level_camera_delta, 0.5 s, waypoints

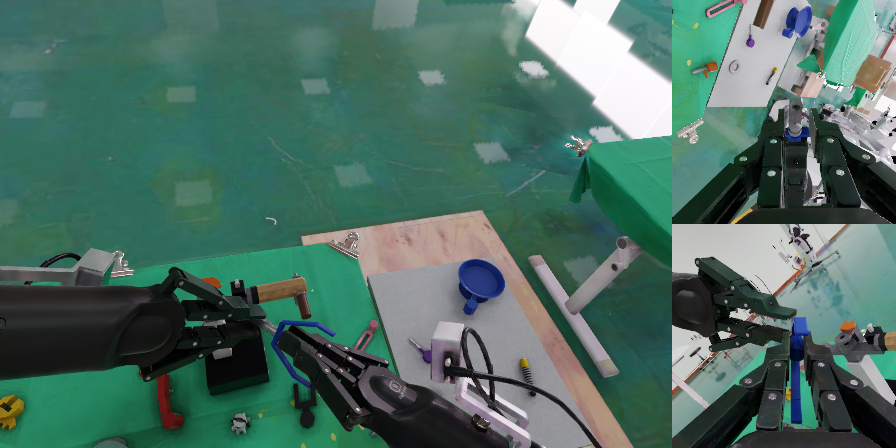R -15 435 204, -85 -4 53, 41 60 69, 11. L -65 427 221, 76 54 36, 33 -79 51, 20. Camera 763, 6 75 65, 100 -7 0

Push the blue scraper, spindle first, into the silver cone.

R500500500500500500489 L458469480499500500501
